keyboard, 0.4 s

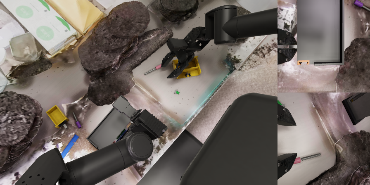R 128 890 403, -47 84 -28, -37 10 92, 61. L -16 857 142, -20 97 16, 62 0 78, 8. Camera 946, 0 95 31, 100 0 0

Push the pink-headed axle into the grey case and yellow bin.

R> a2 f3 w24 i3 q4 l1 x1 L> x8
